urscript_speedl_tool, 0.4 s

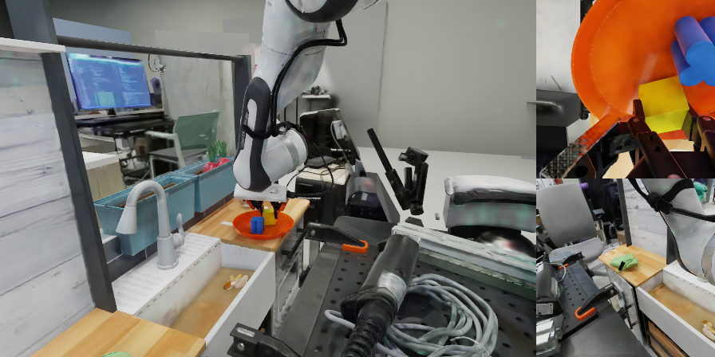R 4 372 867, 10 92 38, -98 2 19, 37. Camera 518, 0 29 96, 100 0 0

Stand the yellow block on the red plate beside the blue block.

speedl(in_tool([0.002, 0.001, 0.005, 0.00, -0.01, 0.01]), a=5)
rq_move(254)
